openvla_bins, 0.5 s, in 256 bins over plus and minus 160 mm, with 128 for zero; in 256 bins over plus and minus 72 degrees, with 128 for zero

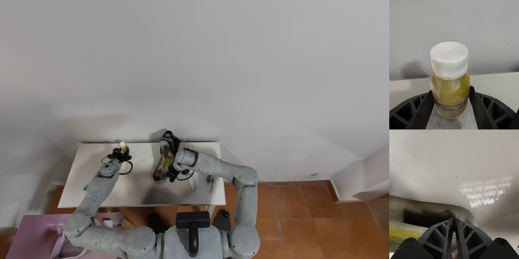R -167 285 1236, -50 53 69, -8 76 -64, 3. L -464 124 1338, 3 -46 89, 100 5 -1, 42. Camera 1212, 2 -57 -82

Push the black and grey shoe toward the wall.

82 117 135 127 136 138 11 128 128 128 128 128 128 0
